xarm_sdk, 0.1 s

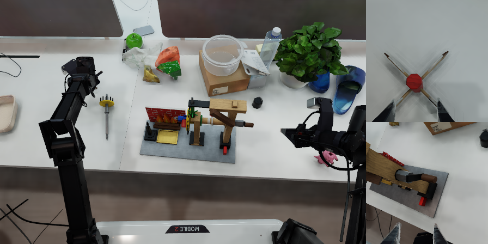R 269 -288 259, 57 52 -64, 20 -84 -50, 29. L 610 433 71, 51 50 -70, 71 -71 1, 37. Camera -20 -14 863, 48 3 -88, -2 -100 -4
right.set_servo_cartesian([268.9, -287.7, 259.4, -141.8, -35.6, -11.2])
right.set_gripper_position(279)
left.set_servo_cartesian([609.7, 432.9, 70.8, 179.5, -45.5, 45.3])
left.set_gripper_position(363)

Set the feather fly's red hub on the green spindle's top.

right.set_servo_cartesian([269.0, -287.7, 259.3, -141.8, -35.6, -11.2])
right.set_gripper_position(291)
left.set_servo_cartesian([618.3, 444.7, 54.6, 179.7, -45.2, 45.1])
left.set_gripper_position(376)
